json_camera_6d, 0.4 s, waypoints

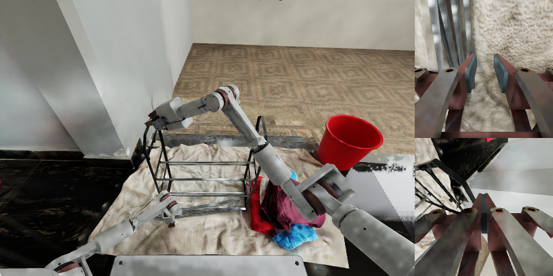R -205 -54 697, -70 10 71, -49 -79 -36, 0. L -177 424 1006, -2 63 77, 14 77 -63, 25. Base. Camera 1051, 0 -71 -71
{"right": {"position": [-0.205, -0.054, 0.697], "rotation": [-0.527, 0.599, -0.603, -0.486, -0.794, -0.365], "gripper": 0.000}, "left": {"position": [-0.177, 0.424, 1.006], "rotation": [0.991, -0.092, 0.102, 0.136, 0.768, -0.626], "gripper": 0.025}, "base": [0.000, 0.000, 0.000]}

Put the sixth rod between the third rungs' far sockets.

{"right": {"position": [-0.204, -0.054, 0.697], "rotation": [-0.529, 0.599, -0.601, -0.486, -0.795, -0.364], "gripper": 0.000}, "left": {"position": [-0.168, 0.421, 1.008], "rotation": [0.989, -0.103, 0.105, 0.146, 0.773, -0.617], "gripper": 0.026}, "base": [0.000, 0.000, 0.001]}
